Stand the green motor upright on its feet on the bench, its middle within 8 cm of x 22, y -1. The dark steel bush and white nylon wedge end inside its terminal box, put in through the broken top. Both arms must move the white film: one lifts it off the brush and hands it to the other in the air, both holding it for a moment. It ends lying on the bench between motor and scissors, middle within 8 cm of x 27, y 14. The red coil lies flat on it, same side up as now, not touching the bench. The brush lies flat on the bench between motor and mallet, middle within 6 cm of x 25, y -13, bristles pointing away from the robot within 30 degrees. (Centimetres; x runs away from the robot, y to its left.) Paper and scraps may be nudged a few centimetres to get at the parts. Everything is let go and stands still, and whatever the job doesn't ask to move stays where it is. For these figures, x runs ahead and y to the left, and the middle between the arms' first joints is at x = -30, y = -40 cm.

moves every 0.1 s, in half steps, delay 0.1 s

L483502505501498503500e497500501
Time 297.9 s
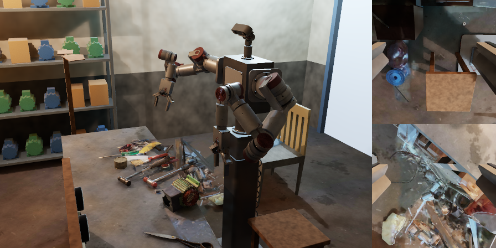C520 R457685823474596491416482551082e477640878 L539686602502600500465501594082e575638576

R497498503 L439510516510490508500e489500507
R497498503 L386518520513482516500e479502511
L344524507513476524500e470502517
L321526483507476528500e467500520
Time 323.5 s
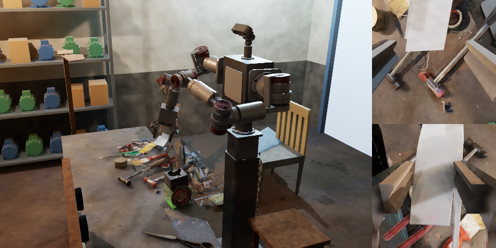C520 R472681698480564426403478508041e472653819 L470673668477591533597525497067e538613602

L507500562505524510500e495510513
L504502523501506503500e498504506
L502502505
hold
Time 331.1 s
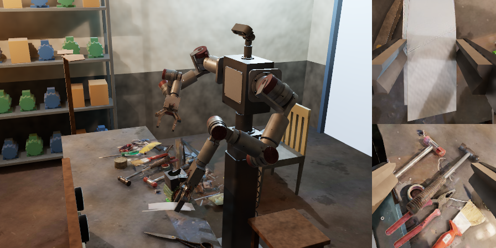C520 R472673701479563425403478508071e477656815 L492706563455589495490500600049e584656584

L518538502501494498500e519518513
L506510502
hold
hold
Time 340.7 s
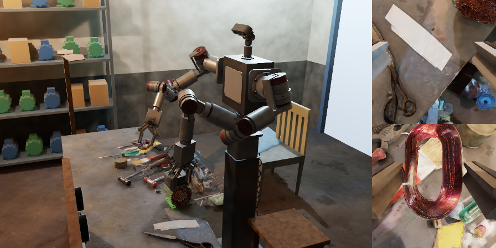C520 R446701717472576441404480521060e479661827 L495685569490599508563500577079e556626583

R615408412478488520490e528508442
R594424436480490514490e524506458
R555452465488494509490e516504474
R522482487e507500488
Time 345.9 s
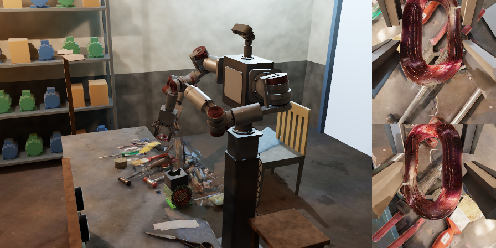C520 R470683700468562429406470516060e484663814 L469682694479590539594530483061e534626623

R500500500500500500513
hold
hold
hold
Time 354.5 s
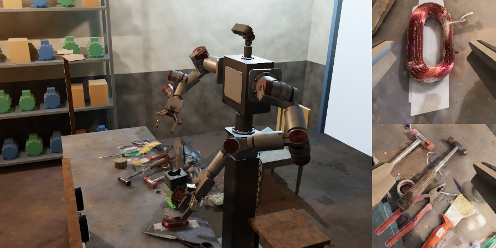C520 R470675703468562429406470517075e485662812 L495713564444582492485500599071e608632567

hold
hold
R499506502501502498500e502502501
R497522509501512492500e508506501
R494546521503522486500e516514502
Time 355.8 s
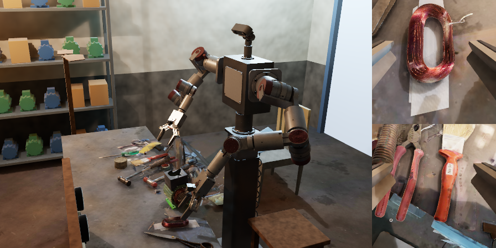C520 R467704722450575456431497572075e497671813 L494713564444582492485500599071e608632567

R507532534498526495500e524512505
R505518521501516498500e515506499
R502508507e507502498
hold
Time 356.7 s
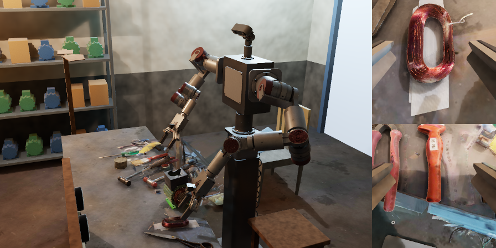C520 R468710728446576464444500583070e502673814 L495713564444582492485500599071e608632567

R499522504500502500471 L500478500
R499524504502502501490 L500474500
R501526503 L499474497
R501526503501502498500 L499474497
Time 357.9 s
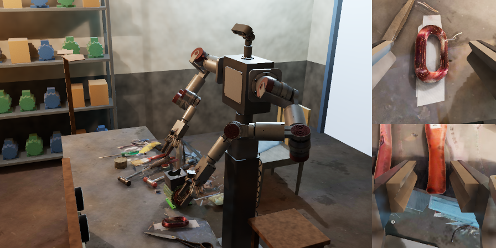C520 R469720728447577465445500584035e505676817 L495698564444583492485500599071e608626565

R500500500500500500479 L498472499
R500500500500500500481 L498472499
R500500500500500500481 L499474504501494496500
R500500500500500500481 L498476506503490491500
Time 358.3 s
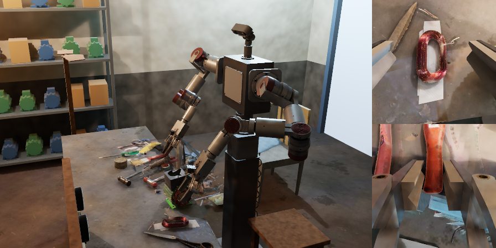C520 R469720728447577465445500584020e505676817 L495692563445583491483500599071e606624564

R501496503 L493474512505486487500
R501490503 L491472518508480484500
R501484503 L489472519509480482500
R504480501 L485470522508480484500
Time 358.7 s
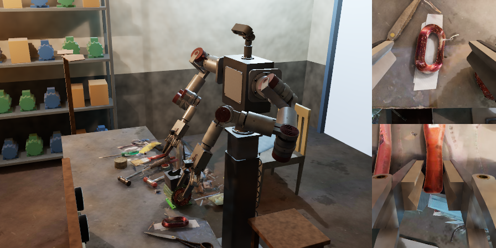C520 R469720729447577465445500584020e505675817 L495688565457589488470498595071e594626566

R504478501 L487470523508480484500
R504476501 L488472521508482484500
R504476501 L488472521509480482500
R504476501 L490474522509480482500
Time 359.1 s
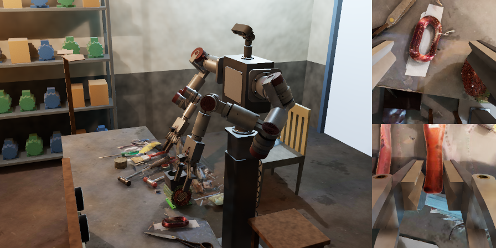C520 R470716731446577466446499584020e504675816 L495683569472595488454498589071e577625570

R504476501 L487472523508480484500
R504476501 L490474522509480482500
R504478501 L492474521508482484500
R504478501 L493474519507484486500
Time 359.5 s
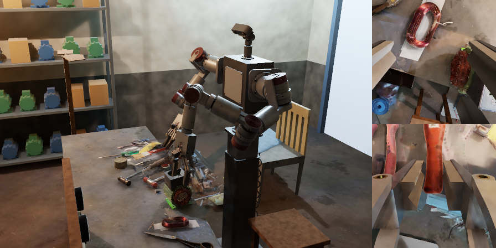C520 R470711731446577466446499584020e503674814 L494679572487599491440500580071e562620577

R502484501 L493480512505492493484
R501492498 L493486506503498499484
L497492501501500498489
R500496500 L499492502
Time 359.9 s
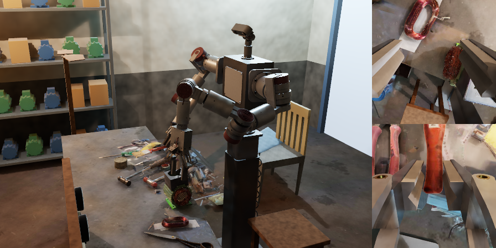C520 R471708731446577466446500584020e503673813 L493675574493600494436500577057e556615580

R500496500 L499492502
R500496500 L500494500500498500500
L499496502
R500498500 L499496502
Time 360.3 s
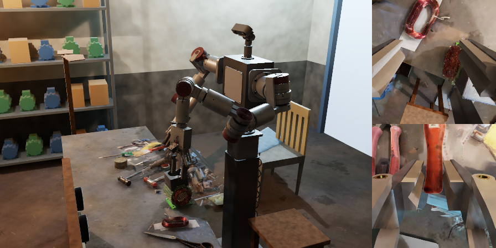C520 R471708731446577466446500584020e503673812 L493674574493600493435501576056e555615581

R502498501 L500496500
R500492500 L500490500501500498490
R500486500 L500486500501500498490
R501490498 L497490501500500500494
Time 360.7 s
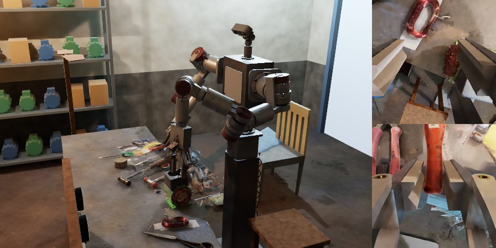C520 R471706731446577466446499584020e503673812 L493673574494600494435501576050e554614581

R501496498
hold
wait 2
R495496485501494504490e496496494
R480488444505480515490e484484479
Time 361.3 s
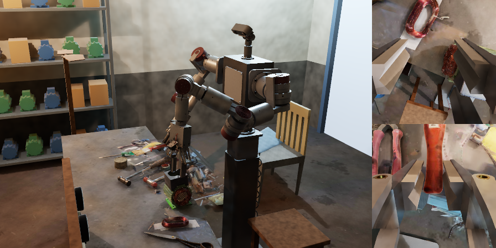C520 R471705731446577465445499584020e502672810 L493672574494600494435501576047e554613582

R466478402512464526490e470470459
R456464377514456533490e461458449
R451460378513458535490e461452449
R454462398512466530490e469456457
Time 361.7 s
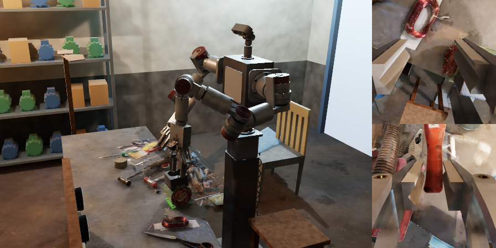C520 R463701710443570457427480565020e497666804 L493672574494600494435501576047e554613582

R468470435508478520490e481470472
R486486474502492507490e491488488
R498496495
hold
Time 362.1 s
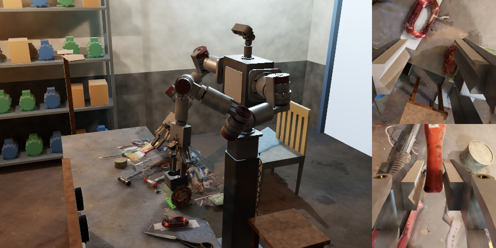C520 R458696699441565452422468553020e493661798 L493672574494600494435501576047e554613582

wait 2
L493502508e497502501
L473506528499496504500e487502512
L449514558500492506500e473504528
L427520588499492508500e458504544
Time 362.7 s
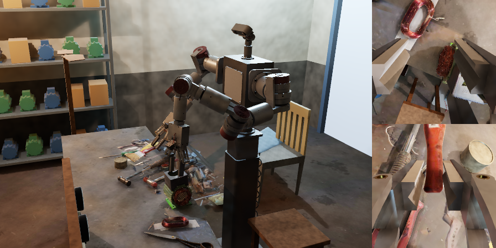C520 R458696699441565452422468553020e493661798 L491672577493600493433501575047e553613583

L412524619500492511500e450502561
L406528645502492513500e445502574
L408530669502490513500e445502586
L414530688505490515500e447500598
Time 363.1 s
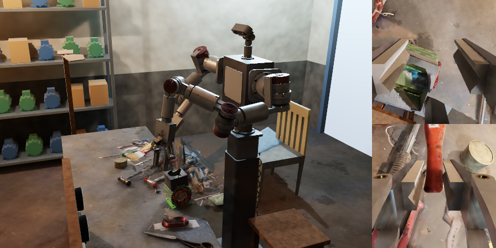C520 R458696699441565452422468553020e493661798 L471678604485599492426494567047e542614597

L424528702507492515500e454500602
L441526706509492516500e461500605
L458522706509494516500e471502602
L473520695510496512500e479500599
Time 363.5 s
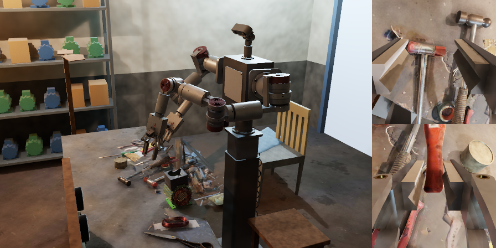C520 R458696699441565452422468553020e493661798 L455684645473596496421481559047e533614617

L487516676511498510500e487500589
L499512649511498510500e493502570
L504510610508498507500e498502551
L504506563e499500532
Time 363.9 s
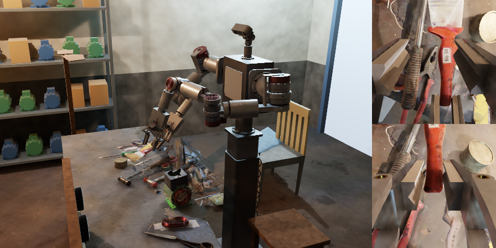C520 R458696699441565452422468553020e493661798 L453687679466594503421470553047e530614634

L502502524e500500513
L502500507
hold
hold
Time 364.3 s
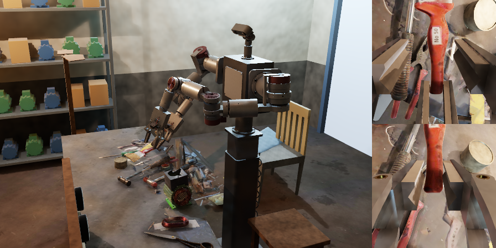C520 R458696699441565452422468553020e493661798 L453688684465594503421469553047e530614639

hold
L492514505e502508507
L479544511502500501500e504518531
L470564517e508526548
L477554511e507522545
L493526506e504510523
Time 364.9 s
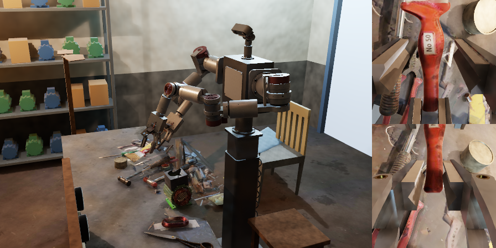C520 R458696699441565452422468553020e493661798 L448695685464593504422468553047e531616643

L502508507
hold
hold
hold
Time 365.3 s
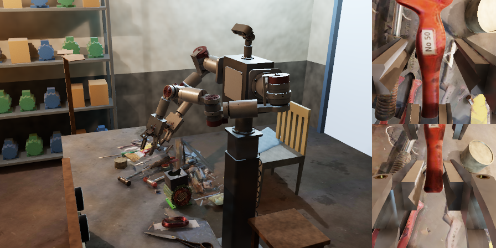C520 R458696699441565452422468553020e493661798 L448698686465593504421468553047e531618646

hold
L500500500500500500460
L500500500500500500460
L500500500500500500466
L500500500500500500473
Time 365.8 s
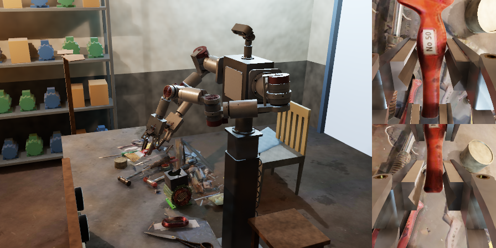C520 R458696699441565452422468554020e493661798 L448698686465593504421468553028e531618646

L500500500500500500473
L500500500500500500473
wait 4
R500500500500500500517
R500500500500500500517
R500500500500500500514
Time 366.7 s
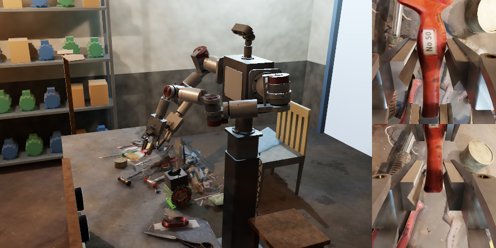C520 R458696699441565452422468554027e493661798 L448698686465593504421468553028e531618646

hold
hold
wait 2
R502494501
R503490503
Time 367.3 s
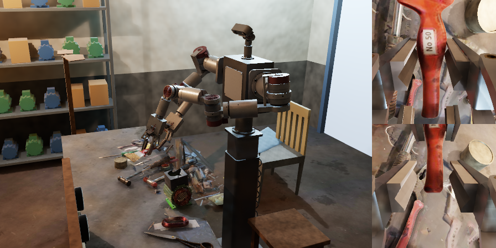C520 R458696699441565452422468554034e493661798 L448698686465593504421468553028e531618646

R505482504
R507480505e519508494
R507478505500500500505e524510494
R508480507500502500505
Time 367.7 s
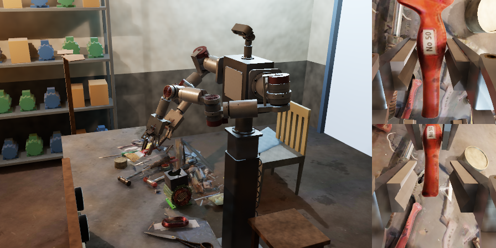C520 R459691699440564452422467553035e494661797 L448698686465593504421468553028e531618646

R509484505
R506484502
R502492501
Re508506501
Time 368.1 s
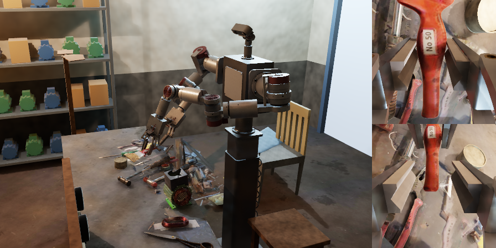C520 R460689701440565452422467553038e496661796 L448698686465593504421468553028e531618646

Re508506501
hold
hold
hold
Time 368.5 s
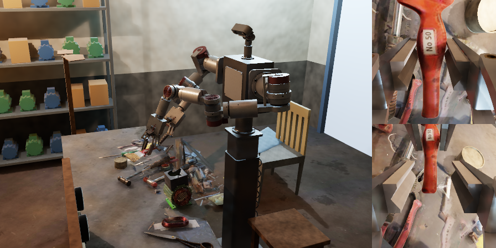C520 R460688700440564452422467553038e496661796 L448698686465593504421468553028e531618646

L501502492498502499490e499500496
L507510469495506496490e498502482
L516518440493512491490e497506463
L525526413490518488490e498506448
L534532395489522483490e500508436
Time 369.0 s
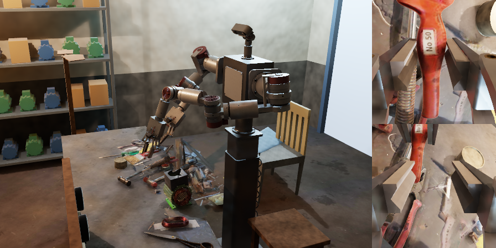C520 R460688700440564452422467553038e496661796 L450701678469595502425474561028e531618641

L543534382488526481490e504508431
L553532379488526481490e507508424
L559530379490526479490e512508421
L562526384494526481490e515508425
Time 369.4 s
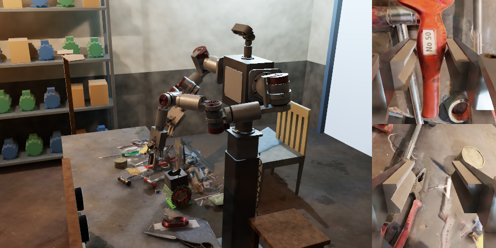C520 R460688700440564452422467553038e496661796 L458707658481598499436488576028e531620628

L559520398496524482490e518508432
L553516413497522484490e517504447
L542510437498514489490e514502456
L527506461498508493490e510502474
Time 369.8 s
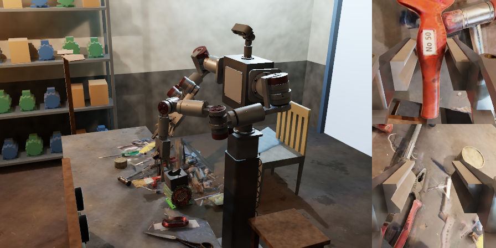C520 R460688700440564452422467553038e496661796 L472711635495600498453499588028e535621614

L510502484e504502489
L503502497
hold
hold
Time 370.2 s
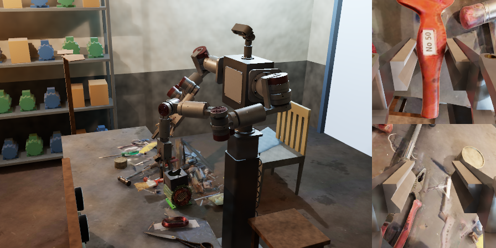C520 R460688700440564452422467553038e496661796 L474712632497600497455501589028e536622611

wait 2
L500506500
L500514500
L500522500
L500526500
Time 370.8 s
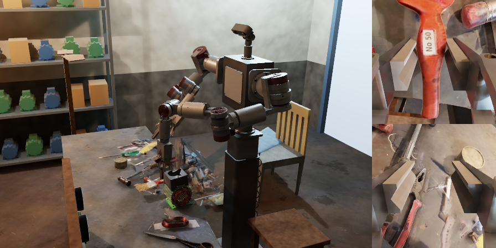C520 R460688700440564452422467553038e496661796 L475714632497600498455501589028e536622611

L502526501
L502526501
L500522500
L500518500
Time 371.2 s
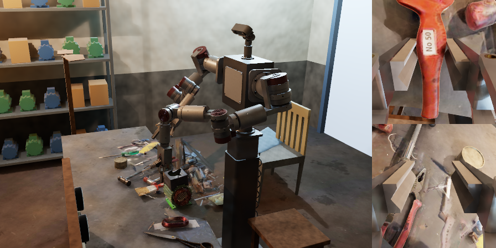C520 R460688700440564452422467553038e496661796 L475719632497600498455501589028e536625612

L500514500
L500512500
L500506500500500500514
L500502500500500500511
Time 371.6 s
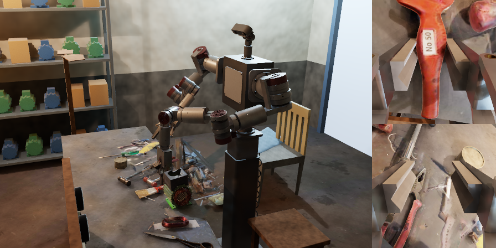C520 R460688700440564452422467553038e496661796 L474722632497600498455501589028e537626613

L500500500500500500509
hold
hold
hold
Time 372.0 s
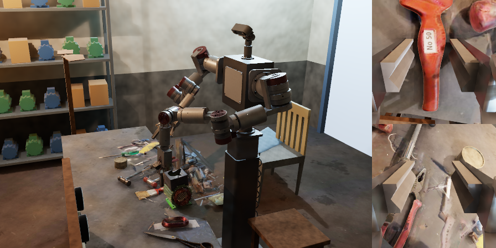C520 R460688700440564452422467553038e496661796 L475722632497600498455501589037e537626613

L500494500
L500488500
L500480500
L500476500
L498474499
L498472499
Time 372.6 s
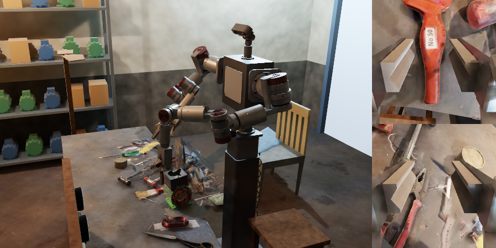C520 R460688700440564452422467553038e496661796 L475718632498600497455501589037e536625612

L498474499
L498476499
L498478499
L498482499
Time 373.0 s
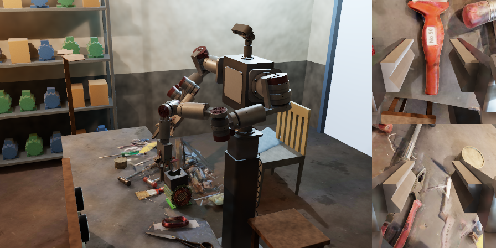C520 R460688700440564452422467553038e496661796 L475713632498600497455501589037e536622612

L500490500
hold
hold
hold
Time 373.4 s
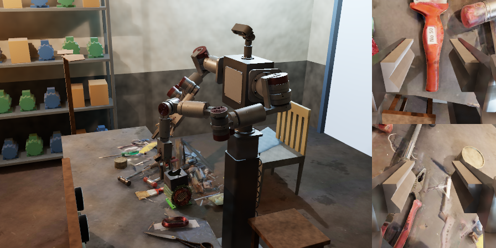C520 R460688700440564452422467553038e496661796 L475712632497600497455501589037e536621611

hold
R487504506499506496500e498498499
R456516527497526484500e495492496
R421530552493548472500e493486491
R407546574492564463500e490480486
R413560592492576457500e487474483
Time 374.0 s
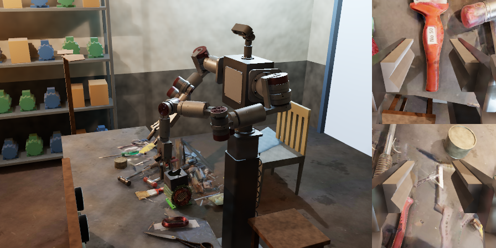C520 R453692705440570461430478568038e496660795 L475712632497600497455501589037e536621611

R436566598495580456500e488472481
R465568596497574456500e488472481
R491560582498564459500e488474485
R506546564499550468500e491480488
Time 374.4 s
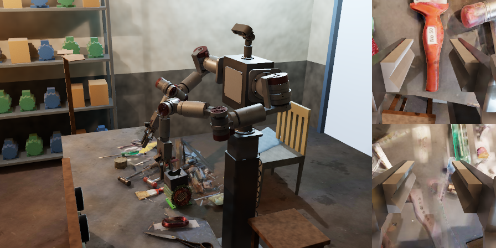C520 R439708728456589493482499598038e493654791 L475712632497600497455501589037e536621611

R508526535501530481500e494488493
R503510514502510494500e497494497
hold
hold
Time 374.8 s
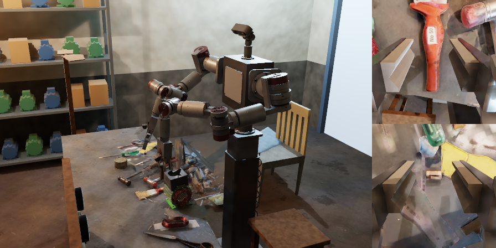C520 R440713735466594501501500600038e492652790 L475712632497600497455501589037e536621611

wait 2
R500508500500500500493
R498514499500500500493
R497520501500500500494
R497522503
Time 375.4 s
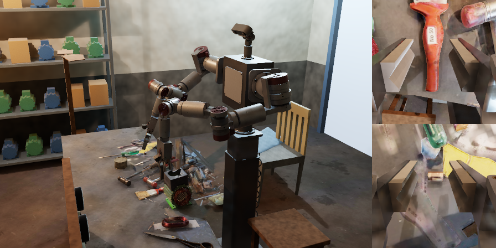C520 R439714735465594500501500600032e492652790 L475711632497600497455501589037e536621611

R499524504 L500494500
R497522501 L500488500
R500520500 L499480502
R500518500 L500476500
